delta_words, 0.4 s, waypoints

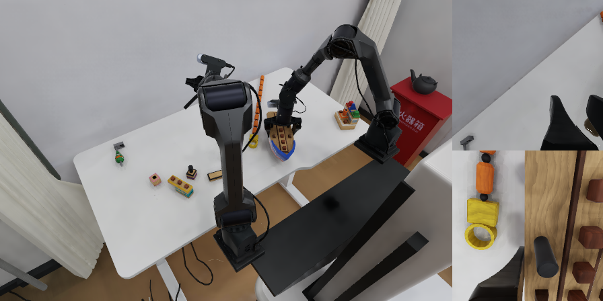R 223 860 814, 1 100 0, 100 -1 3, 94. L -70 612 802, -15 61 78, 96 29 -4, 32. Camera 932, 0 77 64, 100 0 0

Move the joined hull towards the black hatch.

R left 19 down 7 near 15 cw 9 close 41 L tipaway 0 open 1
